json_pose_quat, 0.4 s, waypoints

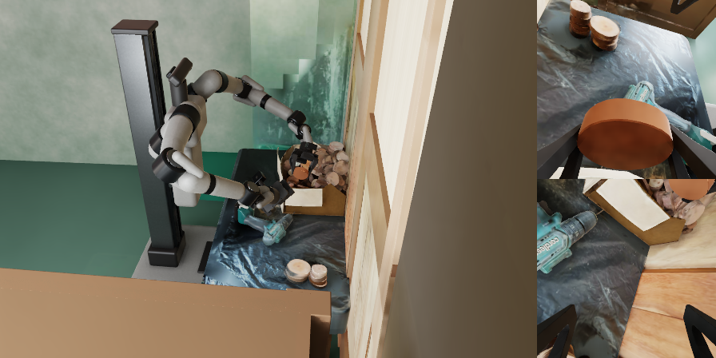R 369 -134 254, 36 67 -65, 69 28 67, 84. L 427 76 233, -15 -84 -53, -95 -2 31, 62. Camera 448 -1541 1311, -8 82 -56, 100 9 0
{"right": {"position": [0.369, -0.134, 0.254], "rotation": [0.001, -0.429, -0.800, -0.418], "gripper": 0.084}, "left": {"position": [0.427, 0.076, 0.233], "rotation": [0.424, 0.674, -0.557, 0.238], "gripper": 0.062}}

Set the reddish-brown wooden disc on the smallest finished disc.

{"right": {"position": [0.389, -0.114, 0.266], "rotation": [0.001, -0.319, -0.791, -0.522], "gripper": 0.085}, "left": {"position": [0.428, 0.011, 0.248], "rotation": [0.502, 0.640, -0.482, 0.327], "gripper": 0.055}}
